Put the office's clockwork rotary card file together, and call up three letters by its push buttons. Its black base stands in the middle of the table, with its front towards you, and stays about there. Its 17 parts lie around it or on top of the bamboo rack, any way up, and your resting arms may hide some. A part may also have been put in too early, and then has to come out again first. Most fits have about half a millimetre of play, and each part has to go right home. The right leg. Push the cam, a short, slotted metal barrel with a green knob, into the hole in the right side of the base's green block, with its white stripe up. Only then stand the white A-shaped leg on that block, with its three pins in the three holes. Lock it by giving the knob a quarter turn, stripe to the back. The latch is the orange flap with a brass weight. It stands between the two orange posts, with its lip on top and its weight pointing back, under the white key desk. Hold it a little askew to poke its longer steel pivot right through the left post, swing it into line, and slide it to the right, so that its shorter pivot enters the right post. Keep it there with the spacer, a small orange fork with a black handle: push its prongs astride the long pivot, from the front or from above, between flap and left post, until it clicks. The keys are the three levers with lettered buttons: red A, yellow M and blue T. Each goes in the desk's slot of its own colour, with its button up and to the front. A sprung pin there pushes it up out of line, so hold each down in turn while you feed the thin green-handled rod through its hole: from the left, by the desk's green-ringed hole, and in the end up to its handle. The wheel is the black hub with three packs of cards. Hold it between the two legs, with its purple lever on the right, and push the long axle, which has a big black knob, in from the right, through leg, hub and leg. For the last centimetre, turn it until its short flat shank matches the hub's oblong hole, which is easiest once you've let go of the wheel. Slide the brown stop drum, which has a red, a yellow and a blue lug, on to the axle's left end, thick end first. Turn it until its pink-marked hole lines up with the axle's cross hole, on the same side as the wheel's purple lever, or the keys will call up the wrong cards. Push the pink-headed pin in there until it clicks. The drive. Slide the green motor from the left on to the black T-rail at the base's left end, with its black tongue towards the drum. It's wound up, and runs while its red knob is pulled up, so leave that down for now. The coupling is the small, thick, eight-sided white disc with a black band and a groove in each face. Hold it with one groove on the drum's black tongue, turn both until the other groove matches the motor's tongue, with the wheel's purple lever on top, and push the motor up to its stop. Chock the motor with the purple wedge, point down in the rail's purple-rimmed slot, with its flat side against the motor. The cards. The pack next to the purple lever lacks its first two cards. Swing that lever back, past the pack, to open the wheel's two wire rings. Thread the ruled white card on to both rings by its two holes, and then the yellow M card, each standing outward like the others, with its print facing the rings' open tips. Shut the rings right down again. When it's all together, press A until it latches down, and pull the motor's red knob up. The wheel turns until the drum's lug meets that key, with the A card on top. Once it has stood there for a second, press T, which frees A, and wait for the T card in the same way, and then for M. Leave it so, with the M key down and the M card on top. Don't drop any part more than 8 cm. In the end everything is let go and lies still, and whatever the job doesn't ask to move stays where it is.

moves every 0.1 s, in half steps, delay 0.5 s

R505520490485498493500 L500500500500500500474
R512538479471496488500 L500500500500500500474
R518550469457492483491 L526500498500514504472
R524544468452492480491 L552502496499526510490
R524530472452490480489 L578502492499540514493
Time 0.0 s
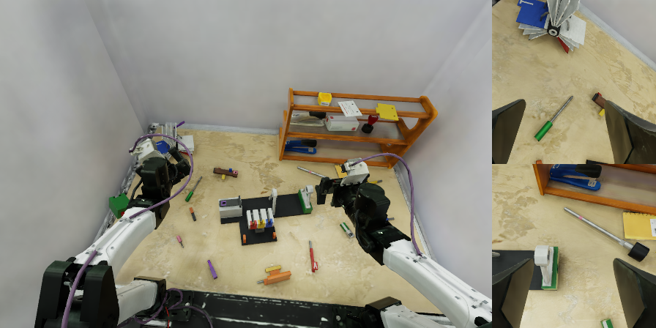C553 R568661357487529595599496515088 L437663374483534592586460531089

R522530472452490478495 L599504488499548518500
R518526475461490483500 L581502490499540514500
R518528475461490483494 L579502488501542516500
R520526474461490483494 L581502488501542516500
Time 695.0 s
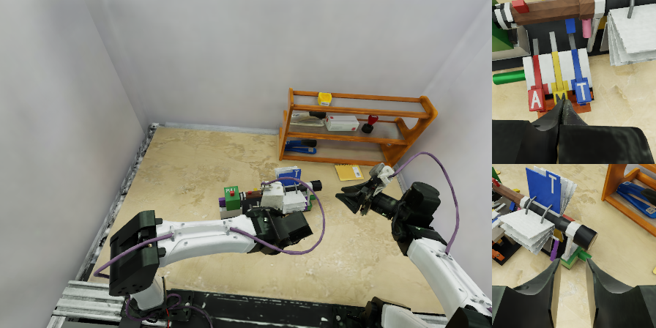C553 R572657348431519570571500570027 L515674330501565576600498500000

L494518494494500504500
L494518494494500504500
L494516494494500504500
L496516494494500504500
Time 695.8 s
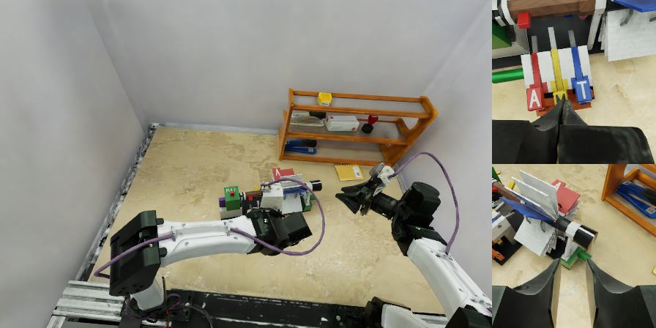C553 R572657348431519570571500570027 L515675330501566575600498500000

L494514494496500504500
L494514494496500504500
L494514496496500504500
L494514494496500504500
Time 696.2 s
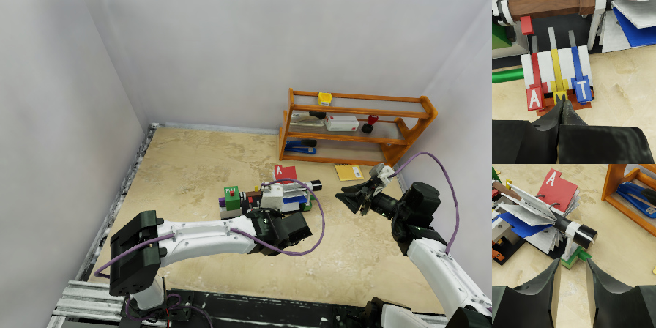C553 R572657348431519570571500570027 L515675330501566576600498500000

L494514494496500504500
L496514494496500504500
L490498499494500506500
L484482501495502510500
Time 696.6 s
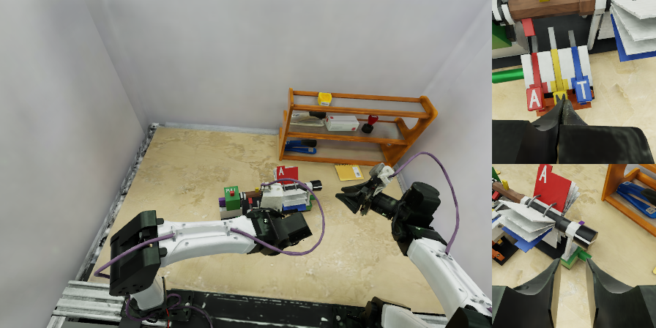C553 R572657348431519570571500570027 L515675330501566576600498500000

L486462507496500506500
L493442515
L495444514
L499448516
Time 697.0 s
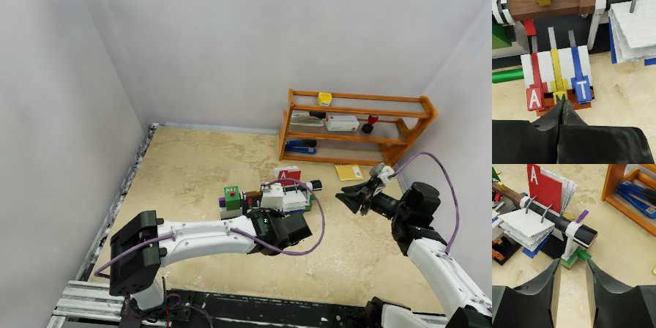C553 R572657348431519570571500570027 L515675330501566576600498500000

L499458512506500498500
L501460512508500497500
L503458514510500495500
L503458516510500495500
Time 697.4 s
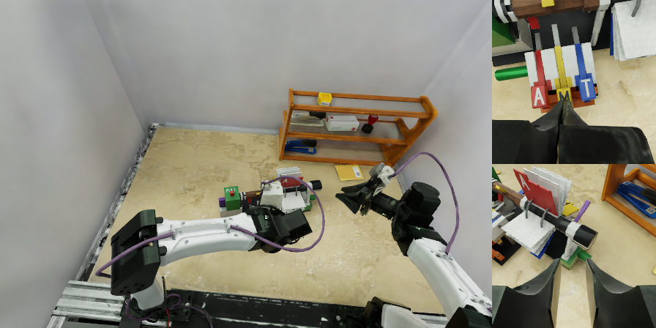C553 R572657348431519570571500570027 L514673330500569572600501500000

L503460516510500495500
L503464514510498495500
L499472510508498495500
L496480506508498497500
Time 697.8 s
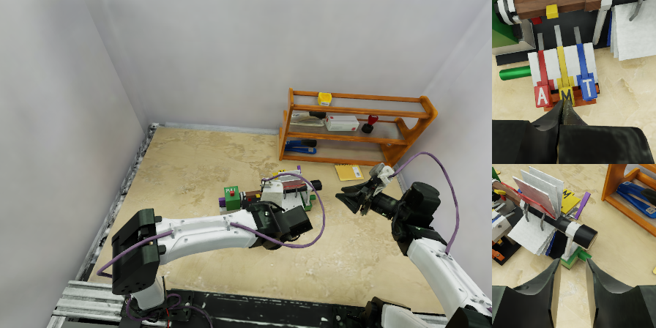C553 R572657348431519570571500570027 L514673330499571571600503499000

L494486504
L496488502
L498494500
hold
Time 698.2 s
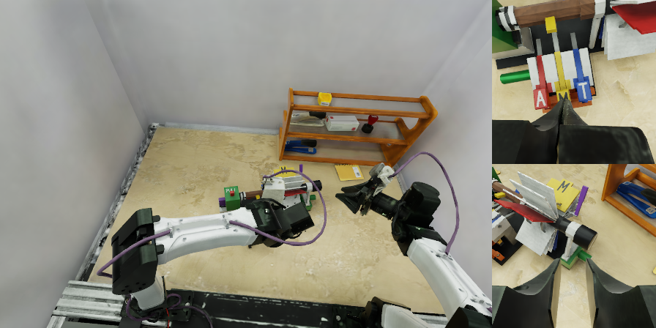C553 R572657348431519570571500570027 L515670331500569572600501499000

L500504498
L500506498
L502506498
L502506498
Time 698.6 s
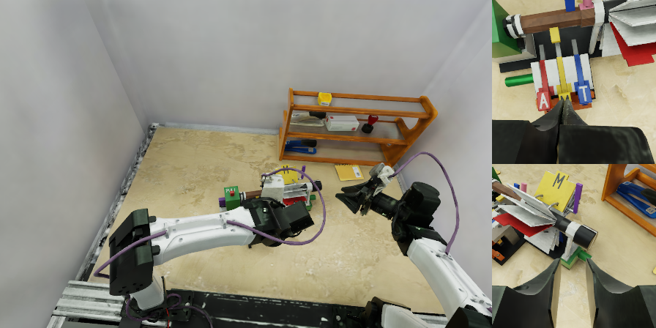C553 R572657348431519570571500570027 L514668332500567574600500499000

L500506498
L500506498
L500506498
L500506498
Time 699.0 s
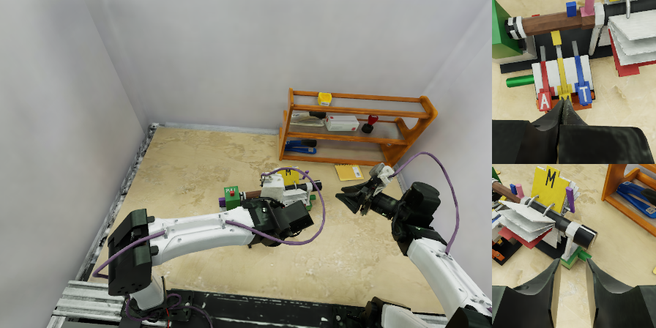C553 R572657348431519570571500570027 L514668332500567574600500500000

L500504500
hold
hold
hold
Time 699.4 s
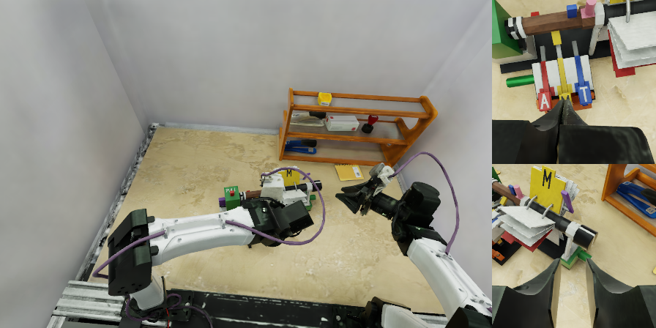C553 R572657348431519570571500570027 L514668332500567574600501500000

L475494490498514500514
L448486482496528502510
L444480480496532502509
L444464482496534498508
L448466482496536498509
L440484477492536503507
L434486471492538505511
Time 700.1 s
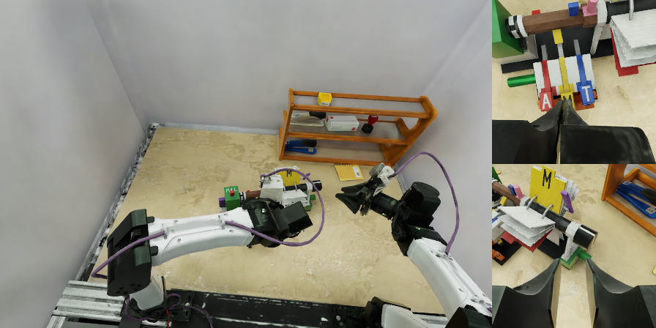C553 R572657348431519570571500570027 L510670330500568574600504496012

L436480471492540503510
L442484470492540503508
L464492477492532503500
L470496480494526502511
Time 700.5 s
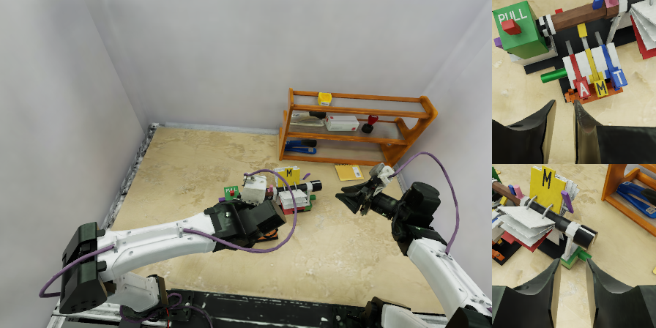C553 R572657348431519570571500570027 L498664328511568573598503483019

L475502484494522504511
L471502486494518502509
L473496488496514500500
L481496487496514500500
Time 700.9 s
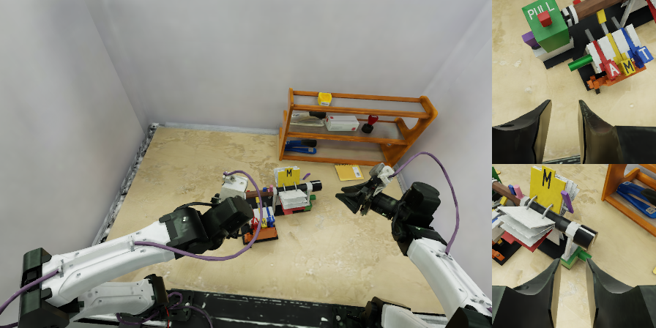C553 R572657348431519570571500570027 L488660325520568571596502471029

L487502489494514500500
L489504489492512501500
L489504491494510500500
L491502489494510500500
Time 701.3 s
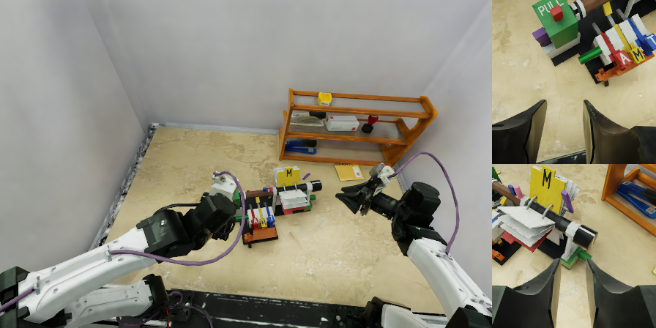C553 R572657348431519570571500570027 L481658324525567570594502465040

L491502489494510500500
L497502490494510500500
L503504492494510500500
L508506493494508500500
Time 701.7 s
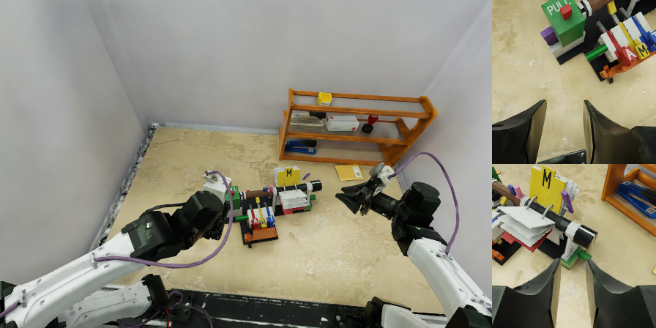C553 R572657348431519570571500570027 L478657324527567569593501463040

L510506493494508498500
L508506495496506498500
L508506495496506498500
L508504495496506500500
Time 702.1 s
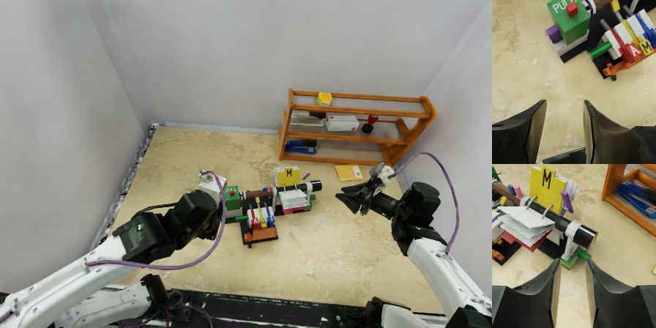C553 R572657348431519570571500570027 L476656323528567569592501461040

L506502498
L504500500
hold
hold
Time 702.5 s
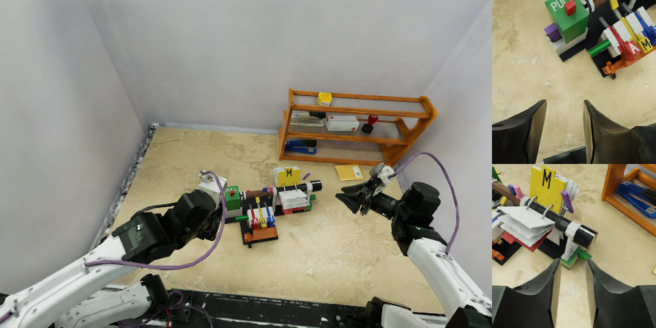C553 R572657348431519570571500570027 L476656323529568568592501460040

hold
hold
hold
hold
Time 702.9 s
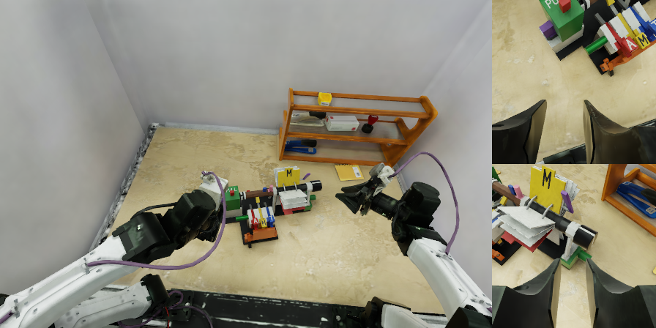C553 R572657348431519570571500570027 L477657322530568566591500458040

L500496500
L500496500
L500496500
L500496500
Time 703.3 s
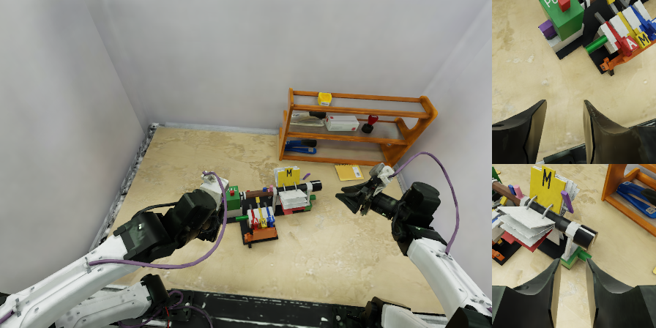C553 R572657348431519570571500570027 L477657322530569566591501458040

L500496500
L500496502
hold
L500496502
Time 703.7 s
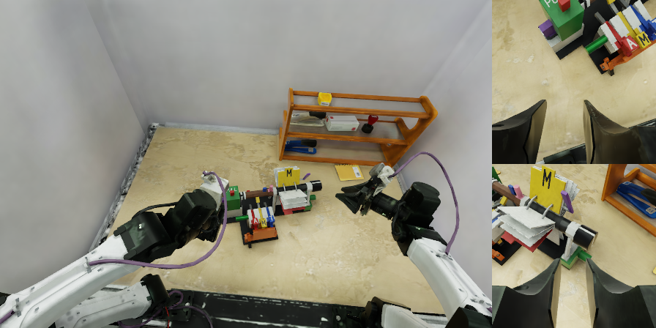C553 R572657348431519570571500570027 L477657322530569566591501458040

hold
hold
hold
hold
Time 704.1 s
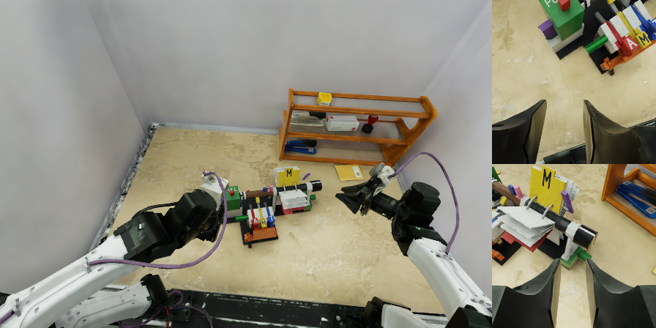C553 R572657348431519570571500570027 L477657322530569566591501458040

hold
hold
hold
hold
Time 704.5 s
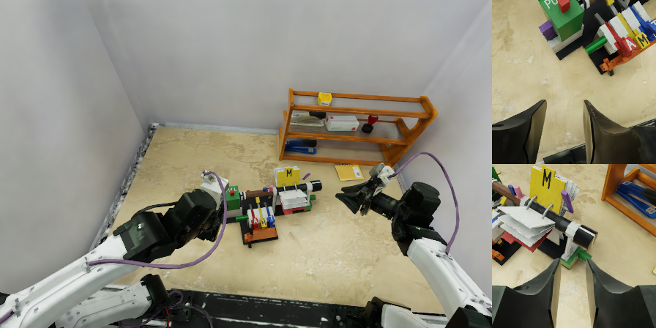C553 R572657348431519570571500570027 L477657322530569566591500458040

hold
hold
hold
hold
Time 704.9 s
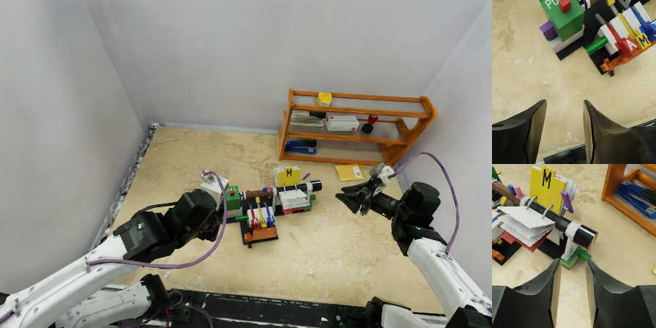C553 R572657348431519570571500570027 L477657323530569566591501458040

hold
hold
hold
hold
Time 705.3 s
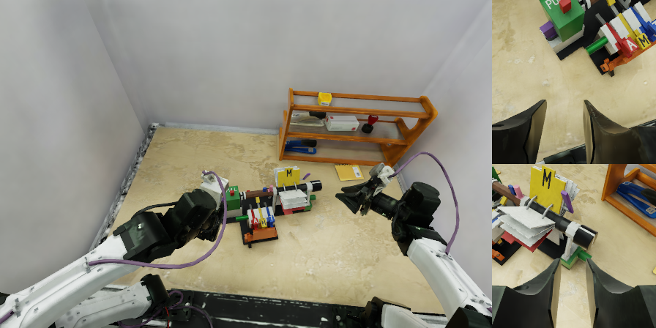C553 R572657348431519570571500570027 L477657323530569566591501458040

done
